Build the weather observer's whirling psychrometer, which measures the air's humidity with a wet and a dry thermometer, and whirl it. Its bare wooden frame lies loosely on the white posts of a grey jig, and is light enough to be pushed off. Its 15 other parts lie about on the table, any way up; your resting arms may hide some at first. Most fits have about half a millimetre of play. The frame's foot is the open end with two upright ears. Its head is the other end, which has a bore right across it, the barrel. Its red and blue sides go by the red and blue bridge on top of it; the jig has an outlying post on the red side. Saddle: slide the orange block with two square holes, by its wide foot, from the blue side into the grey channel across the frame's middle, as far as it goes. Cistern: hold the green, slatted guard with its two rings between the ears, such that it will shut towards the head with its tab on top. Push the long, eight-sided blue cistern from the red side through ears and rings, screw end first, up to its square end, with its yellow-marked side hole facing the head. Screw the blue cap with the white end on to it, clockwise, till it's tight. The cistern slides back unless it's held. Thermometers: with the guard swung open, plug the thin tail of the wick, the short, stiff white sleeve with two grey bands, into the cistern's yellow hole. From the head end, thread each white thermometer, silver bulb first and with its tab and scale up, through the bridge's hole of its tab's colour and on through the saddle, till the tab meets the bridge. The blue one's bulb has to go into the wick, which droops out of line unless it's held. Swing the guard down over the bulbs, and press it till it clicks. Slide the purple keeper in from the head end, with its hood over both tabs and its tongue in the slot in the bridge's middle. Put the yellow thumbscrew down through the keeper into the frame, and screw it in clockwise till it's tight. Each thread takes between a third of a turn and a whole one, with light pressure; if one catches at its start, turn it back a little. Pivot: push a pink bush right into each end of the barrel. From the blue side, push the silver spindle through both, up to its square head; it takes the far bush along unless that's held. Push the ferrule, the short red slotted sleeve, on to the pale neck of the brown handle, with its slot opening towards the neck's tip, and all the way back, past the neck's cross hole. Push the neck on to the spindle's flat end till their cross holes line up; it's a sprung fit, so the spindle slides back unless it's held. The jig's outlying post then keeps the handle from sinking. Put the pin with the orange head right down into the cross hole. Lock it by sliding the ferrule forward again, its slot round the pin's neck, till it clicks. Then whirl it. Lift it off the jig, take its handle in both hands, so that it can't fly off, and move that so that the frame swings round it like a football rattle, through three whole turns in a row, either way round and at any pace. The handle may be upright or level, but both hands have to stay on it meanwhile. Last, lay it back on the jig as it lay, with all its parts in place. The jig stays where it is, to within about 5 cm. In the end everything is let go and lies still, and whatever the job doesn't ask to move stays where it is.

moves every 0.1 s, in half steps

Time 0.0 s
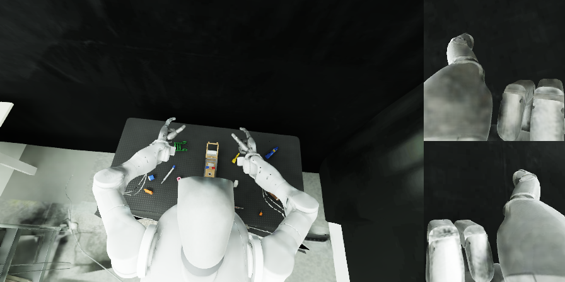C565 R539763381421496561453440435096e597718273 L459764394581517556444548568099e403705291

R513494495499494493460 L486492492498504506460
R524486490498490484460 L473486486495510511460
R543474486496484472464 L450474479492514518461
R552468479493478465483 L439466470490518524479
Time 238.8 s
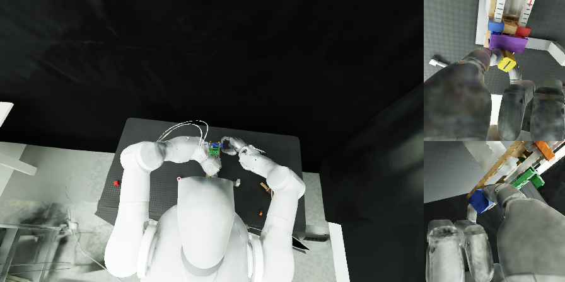C565 R521786371430571510484497401020e576698295 L507778330517597519579499439016e443674309

L501500498500528500490
L503500499500532500490
L503500499500532500490
L502500496500518500490
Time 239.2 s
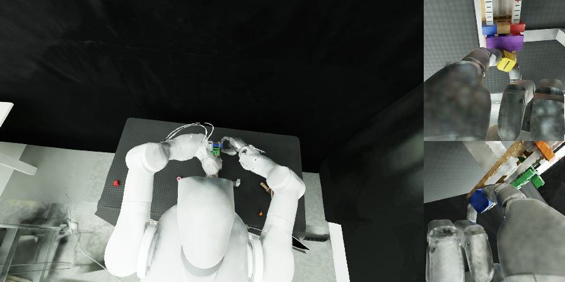C565 R521786371430571510484497401020e576698295 L507778330520597516565499424016e446676309

hold
hold
hold
R500500500500500500514 L500500500500500500514
R500500500500500500508 L500500500500500500509
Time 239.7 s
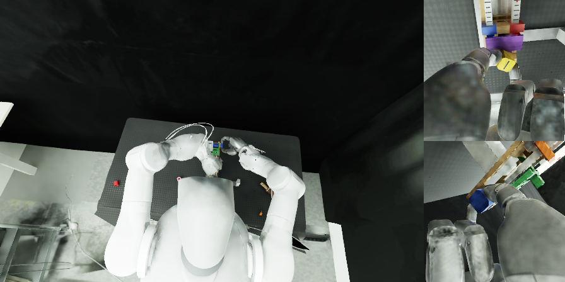C565 R521786371430571510484498401023e576698295 L507778330520597516564499423019e446677309

R503502499500500500526 L502500501500500500513
R505502498500500500519 L499500502499500502506
R508502497500500500510 L498500504
R507502499
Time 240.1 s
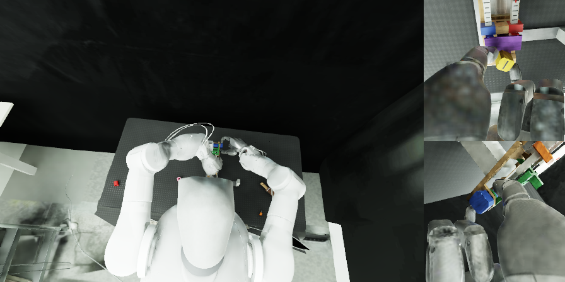C565 R521786371430570509484497401043e576698295 L507778330520597515564499423026e446677309

R504502500
hold
hold
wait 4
R516484498 L495478496
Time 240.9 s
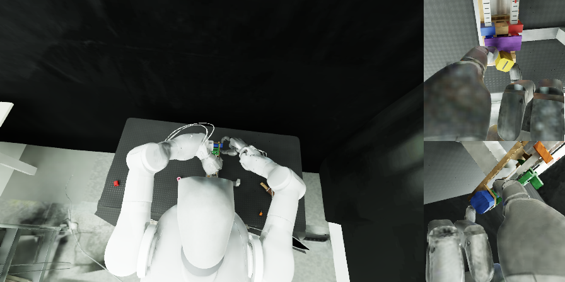C565 R522786370430571509484497401043e577697294 L507777330520597515564499423026e446676309

R530468495 L492458492
R539460499 L467470497497484501508
R538462497 L441490495494470504508e466458494
R522476499 L424514496491458505500e462470493
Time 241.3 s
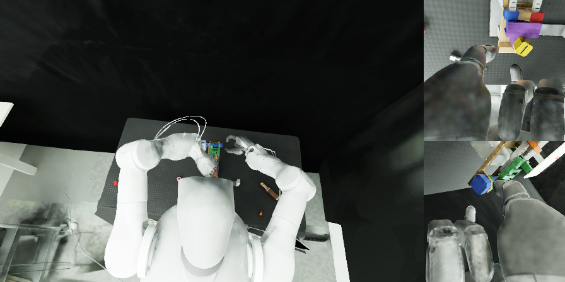C565 R528779369430571509484497401043e583692293 L500773328517598514572498430033e440669308

R506492500 L420528499490452504500
Re511508494 L415536496487448505500
Re511510494 L415538496487448505500
L415538496489450506500
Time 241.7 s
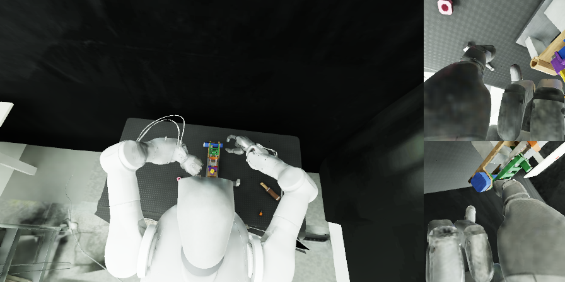C565 R529778369430571509484497401043e585692292 L480781327507599509594497466033e427670306

L414538494489450506500
L415538495489450506500
L415538496489450506500
L430530496490458504500
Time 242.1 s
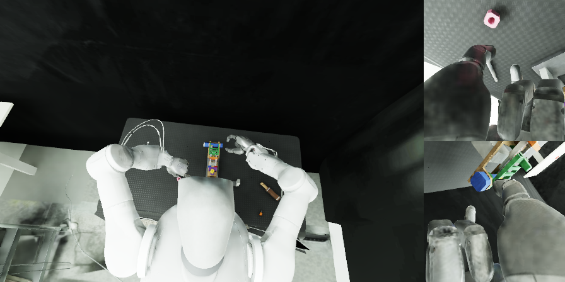C565 R529778370430570510484498401043e585692292 L463789326500600502600499501033e416672303

L445524496492466503500
L472512499497482501500
L492504499
hold
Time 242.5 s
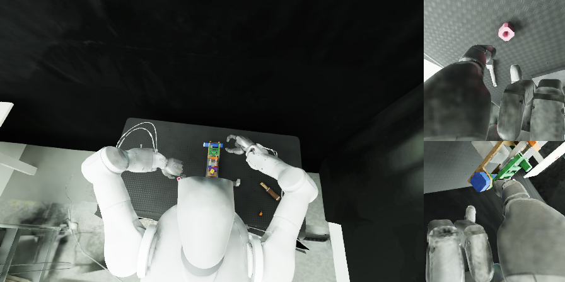C565 R529778370430571509484498401043e585692291 L457791326499600500599501513033e412674302

hold
L499516502500494500500
L498530504500486500500
L497540501500484500500
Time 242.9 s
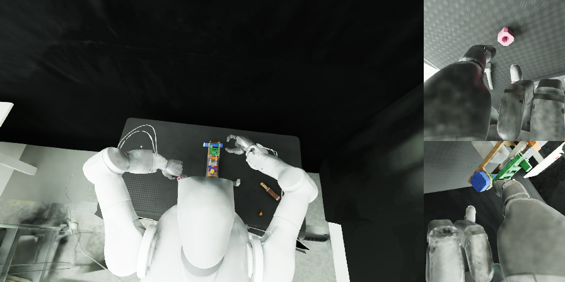C565 R529778370430571509484498401043e585692291 L457796326500600500598500519033e413677302

L497544501500484500500
L498540499500490500500
L498534499
L500526500e495528496
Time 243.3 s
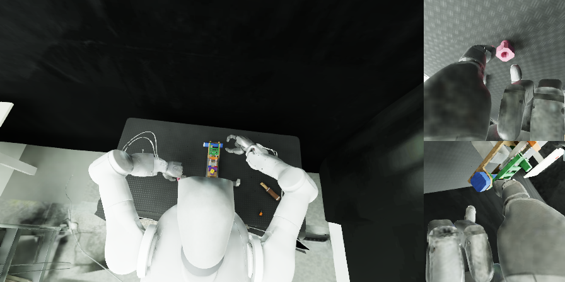C565 R529778370430571509484498401043e585692291 L457803326500600500597500524033e414684302

L500520500e493524495
L496516498
L501512498
L503510499
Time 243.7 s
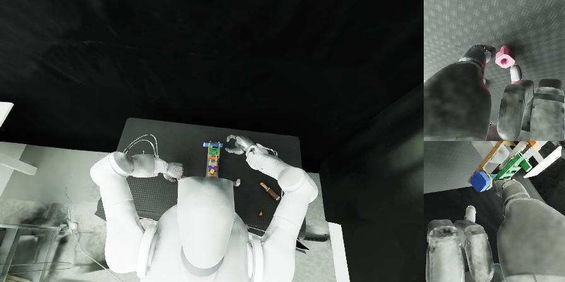C565 R529778370430571509484498401043e585692291 L457806326500600500597500525033e413687302

L500510500
L500506500
hold
hold
hold
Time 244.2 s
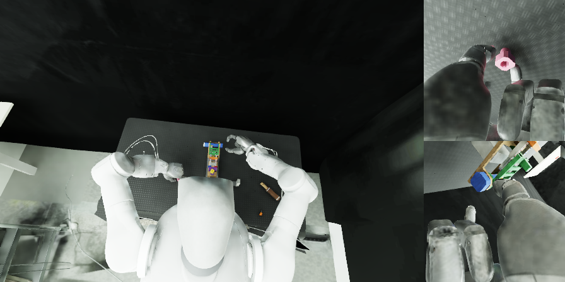C565 R529778370430571509484498401043e585692291 L457807326500600500597500525033e414688302

L501500498500498500491
L503502497500498500491
L501502498500498500492
L501502498
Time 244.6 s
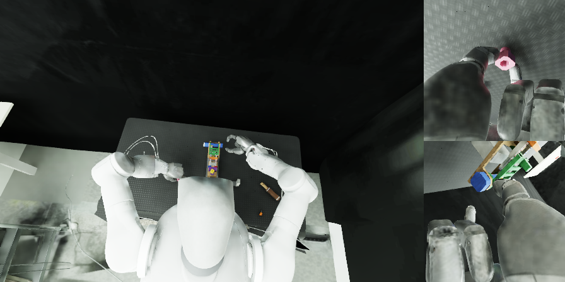C565 R529778370430571509484498401043e585692291 L457808326500600500597500526023e414688302

L501500498499500502478
L501500498499500502479
L500500500498500499484e493504497
L500500500498500499484e493504495
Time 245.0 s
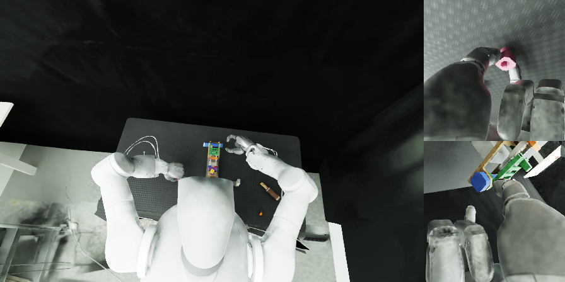C565 R529778370430571509484498401043e585692291 L458808326500600499597500525019e413688302

L498502499500500500484
hold
hold
hold
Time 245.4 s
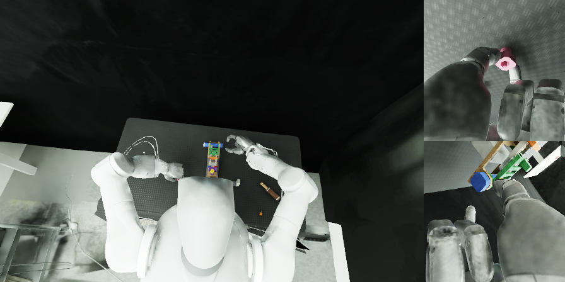C565 R529778370430571509484498401043e585692291 L458808326500600499597500526019e413689302

hold
hold
hold
R492484494502496496476 L500476500
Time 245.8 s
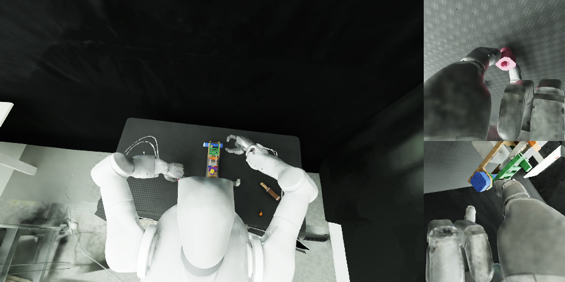C565 R529778369430571509485497401037e585691292 L458807325500600499597500525019e413688302

R484468491503492493476 L500452500
R473454486508484486491 L509452504483482499490
R460450477510476481500 L517462501466464499490
R445452470514468473500 L524474499456454497490
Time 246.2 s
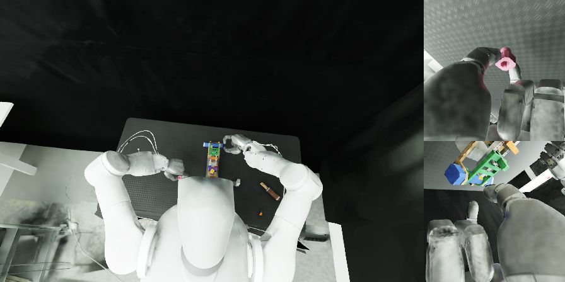C565 R522769364439579503499504400019e583680292 L460798325503598482591505542019e410683301

R437460465513462469500 L528484501450448496490
R431474462514460467500 L529488499447448497490
R430486460516460468500 L529490497450448496490
R429502457516458468500 L529490497450448496490
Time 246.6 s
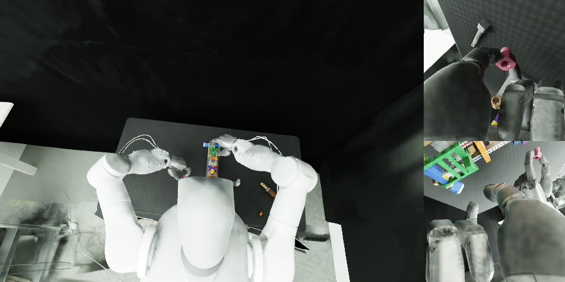C565 R508765356460591497531511405019e571669295 L467795325519584450568525569019e410688300

R430514460515458465500 L528490496447448497490
R431530458514460467500 L528488496448448495490
R433540459513462469500e439508511 L527490498450448496490
R435554459512464471500e447528512 L526490500447448497490
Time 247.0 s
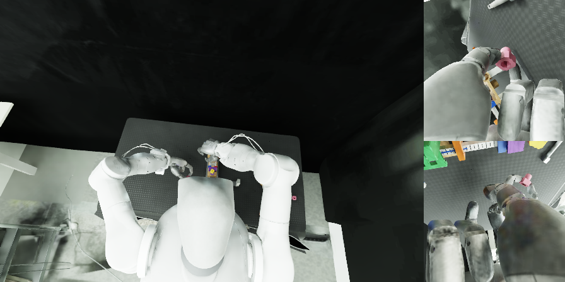C565 R494772348484599499559509420019e556667298 L473793325545559433540553575019e408693298

R439566464514466471500 L529490499447446497490
R454564470509474478500 L529490499449448498490e478524480
R468558478505482487500e478550510 L527490498447448497490e478522480
R485534489502492494500e512540507 L526492496448446495490
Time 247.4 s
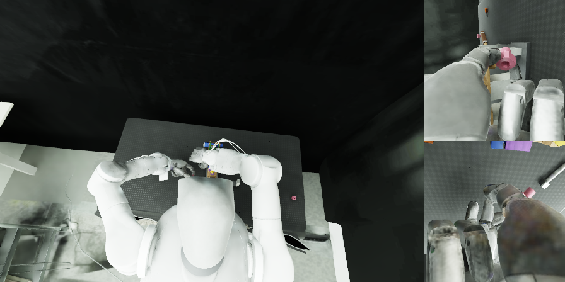C565 R486784342498600504573505432019e547675300 L479790325573532440514580559019e405697295

R497510497 L528490496448448495490
L525490498447448497490
Re527516503 L528490496447448497490
Re536522502 L528490496447448497490
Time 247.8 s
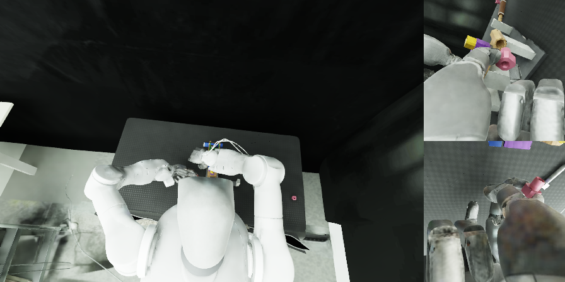C565 R485785342498600504573504432019e550677300 L485788325593509466500597525019e401699292

R504502502 L527490498449448498490
L527498498458456497490
L525504498464464498490
Re537526500 L520514498481482499490
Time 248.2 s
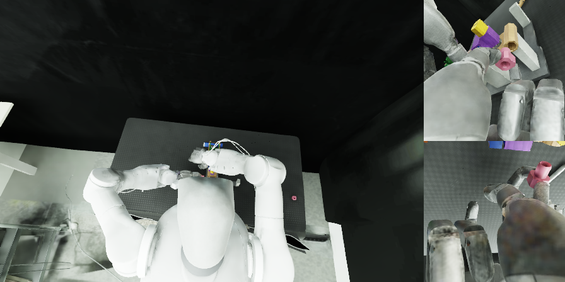C565 R485785342498600504573505432019e552679300 L491788325600501493498600496019e400701290

Re541530500 L516520498
R506502502 L510512498
L505502498
hold
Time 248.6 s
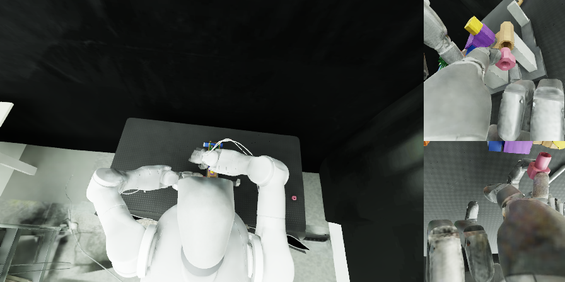C565 R485785342498600504573504432019e556681300 L492790324600501494498600495019e401702291

hold
hold
hold
hold
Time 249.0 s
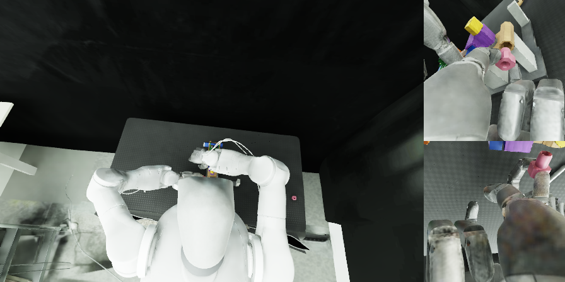C565 R485785342498600504573504432019e557682300 L492790324600501494499600495019e402703291

hold
hold
L504502500
L509502499503498503490
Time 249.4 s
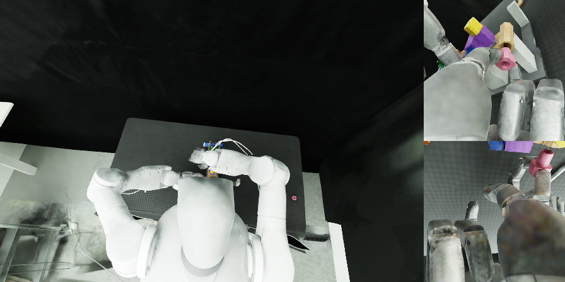C565 R486785342498600504573504432019e557682300 L493790324600502494498600495019e402703291

L506500500
hold
hold
hold
L504500500
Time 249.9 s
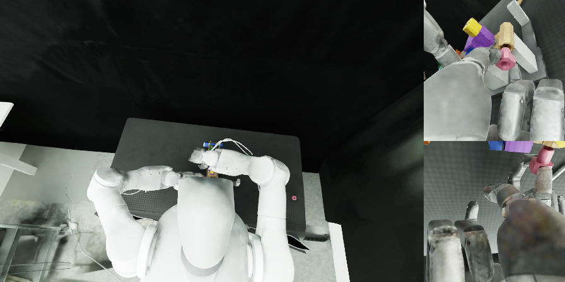C565 R486785342498600504573504432019e557682300 L494790324600503495497600496019e402703291

L510500498
L513500499
L513500499
L507500499
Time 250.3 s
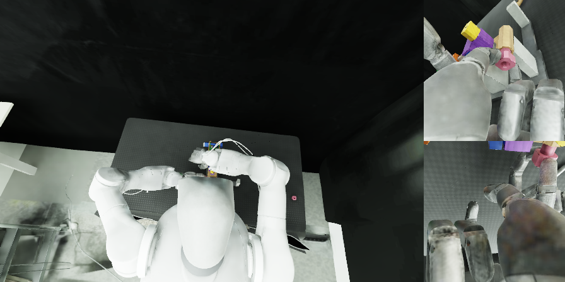C565 R486785342498600504573504432019e557682300 L496790324600503495497600496019e403703292

hold
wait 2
L504500500
L509500499
L511500500
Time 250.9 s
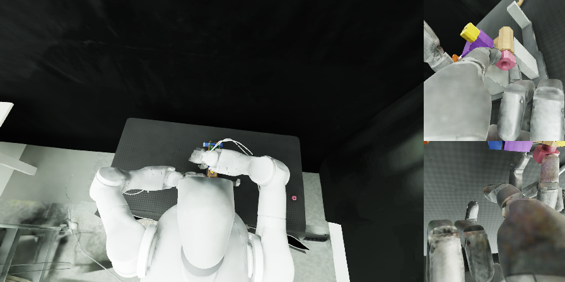C565 R486785342498600504573504432019e557682300 L497790324600503495497600496019e404703292

L511500500
L507500499
hold
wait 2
L500500500500500500514
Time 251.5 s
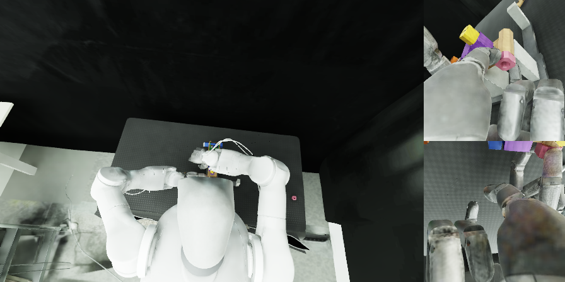C565 R486785342498600504573504432019e557682300 L498790324600503495497600496019e404704292

L500500500500500500506
L499498497500500500518
L498498495500500500512
L497498497500500500507
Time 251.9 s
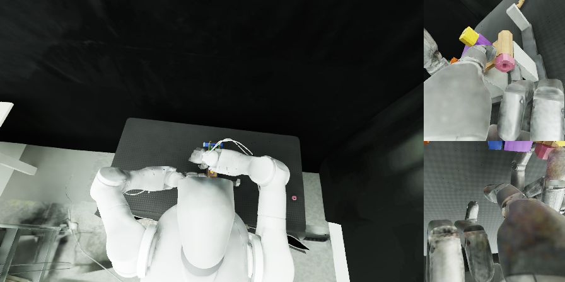C565 R486785342498600504573504432019e557682300 L498789323600502495497600496032e404704292

hold
hold
hold
hold
R500482500500500500516
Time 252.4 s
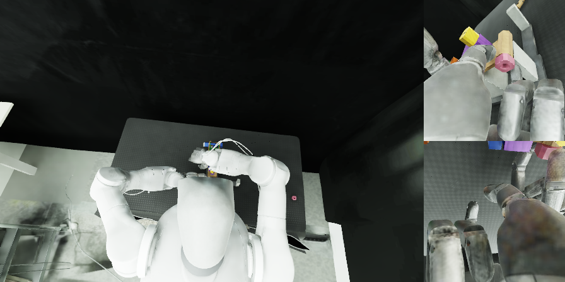C565 R486784342498600504573504432023e557681300 L498789323600502495497600496033e404703292

R500464500500500500516
R499438502500500500509
R499422502e534460491
R501404503e540454487
